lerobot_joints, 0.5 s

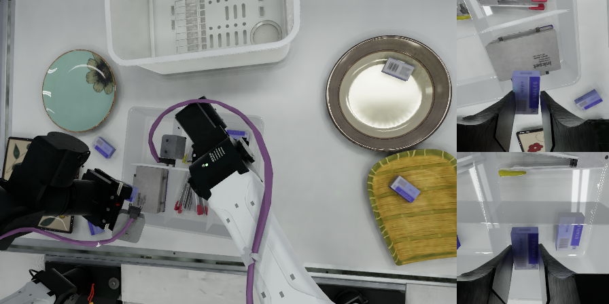R joints 35 109 79 -49 -16 -47, 291 -69 46, -1 34 -94, 99 -10 -5, 27. L joints -32 89 74 -71 21 77, 228 135 125, -13 -35 -93, -94 33 0, 27. Camera 298 -197 707, 2 20 -98, 1 -98 -20
{"right_j1.pos": 35.0, "right_j2.pos": 108.9, "right_j3.pos": 78.8, "right_j4.pos": -48.7, "right_j5.pos": -16.0, "right_j6.pos": -46.5, "right_grip.pos": 29, "left_j1.pos": -31.8, "left_j2.pos": 88.6, "left_j3.pos": 74.3, "left_j4.pos": -71.1, "left_j5.pos": 21.1, "left_j6.pos": 77.1, "left_grip.pos": 29}

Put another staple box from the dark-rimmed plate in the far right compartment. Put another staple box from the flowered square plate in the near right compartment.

{"right_j1.pos": 34.7, "right_j2.pos": 110.6, "right_j3.pos": 75.0, "right_j4.pos": -41.1, "right_j5.pos": -16.9, "right_j6.pos": -46.2, "right_grip.pos": 18, "left_j1.pos": -31.8, "left_j2.pos": 88.6, "left_j3.pos": 74.3, "left_j4.pos": -71.1, "left_j5.pos": 21.1, "left_j6.pos": 77.1, "left_grip.pos": 17}
